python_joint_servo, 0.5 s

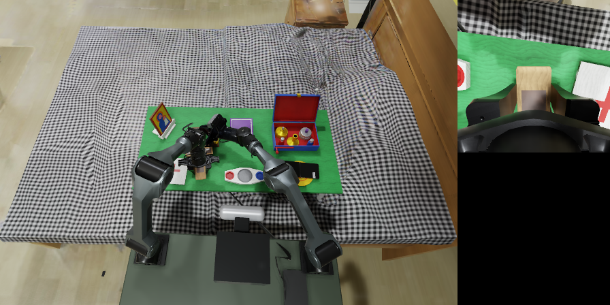R joints 31 165 -135 87 33 -91, 535 164 314, 38 84 -38, -88 46 14, 0. L joints -22 120 -76 -5 61 -29, 320 147 317, -15 -2 -99, -16 99 1, 43. Camera -138 21 1347, 47 1 -88, 5 -100 2
right.servo_j([0.537, 2.878, -2.353, 1.516, 0.573, -1.589])
right.gripper.move(0.000)
left.servo_j([-0.385, 2.095, -1.334, -0.081, 1.063, -0.504])
left.gripper.move(0.043)

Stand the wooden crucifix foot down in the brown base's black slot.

right.servo_j([0.536, 2.908, -2.367, 1.506, 0.496, -1.548])
left.servo_j([-0.381, 2.086, -1.337, -0.080, 1.048, -0.507])
left.gripper.move(0.000)
